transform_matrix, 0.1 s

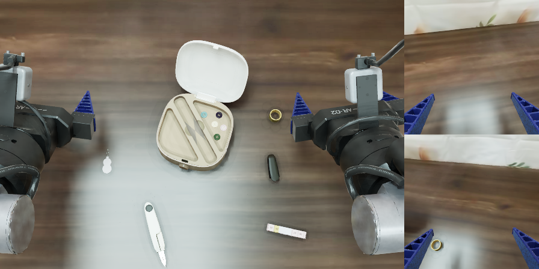R 442 -213 106, 82 13 -56, 16 -99 0, 103. L 448 218 101, 82 -13 -56, -15 -99 2, 103. Camera 150 1 866, 28 -2 -96, -1 -100 1
right matrix: 0.557 0.158 0.815 0.442 0.091 -0.987 0.130 -0.213 0.825 0.002 -0.565 0.106; gripper: 0.103
left matrix: 0.558 -0.149 0.817 0.448 -0.071 -0.989 -0.131 0.218 0.827 0.015 -0.562 0.101; gripper: 0.103

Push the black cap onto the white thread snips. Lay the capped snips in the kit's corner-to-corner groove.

right matrix: 0.613 0.158 0.774 0.437 0.094 -0.987 0.127 -0.212 0.784 -0.005 -0.620 0.103; gripper: 0.063
left matrix: 0.614 -0.123 0.779 0.438 -0.055 -0.992 -0.114 0.217 0.787 0.027 -0.616 0.099; gripper: 0.063
